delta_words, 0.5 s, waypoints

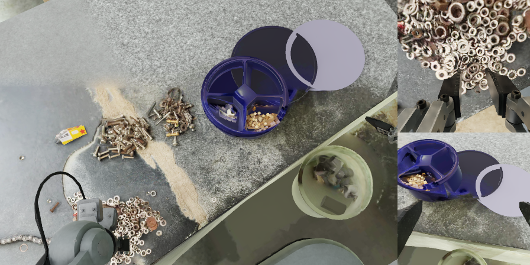R 376 764 297, -55 60 58, 73 0 69, 100. L -191 968 14, 0 100 0, 100 0 8, 26. Camera 1009, 0 96 29, 100 0 0

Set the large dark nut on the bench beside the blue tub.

L right 1 down 23 near 6 tipaway 0 close 4
